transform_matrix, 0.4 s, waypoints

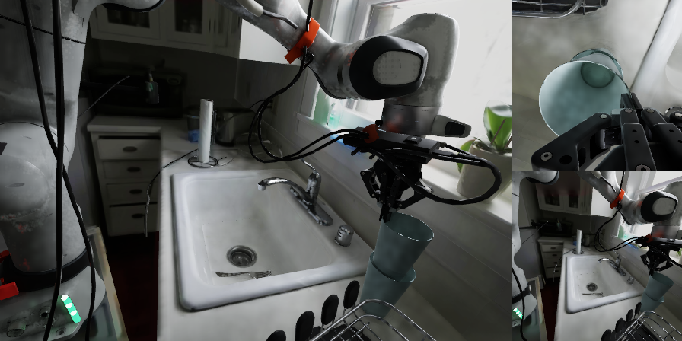R 542 -342 229, 0 -12 -99, -1 99 -12, 3. Camera 60 -503 493, 58 70 -42, 80 -59 11
matrix: -1.000 -0.010 -0.004 0.542 -0.009 0.993 -0.121 -0.342 0.005 -0.121 -0.993 0.229; gripper: 0.003

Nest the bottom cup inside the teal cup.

matrix: -1.000 -0.004 0.003 0.548 -0.004 0.992 -0.127 -0.346 -0.002 -0.127 -0.992 0.164; gripper: 0.000
